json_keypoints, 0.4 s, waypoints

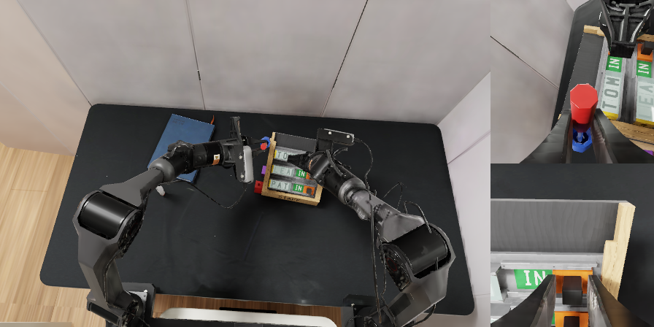R 407 -166 126, 50 -8 -86, -15 -99 0, 23. L 411 -8 197, 39 -83 -39, -82 -13 -55, 14. Camera -15 18 1012, 41 2 -91, 5 -100 1
{"right": {"points": [346.9, -156.7, 229.3, 410.1, -144.7, 125.8, 403.5, -187.6, 125.9]}, "left": {"points": [363.9, 92.5, 243.3, 397.3, -9.9, 187.8, 425.0, -5.4, 206.3]}}

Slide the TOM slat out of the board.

{"right": {"points": [346.9, -156.7, 229.3, 409.7, -147.4, 125.7, 403.9, -184.9, 125.8]}, "left": {"points": [364.1, 93.2, 241.0, 404.8, -6.3, 186.7, 421.2, -3.6, 197.8]}}
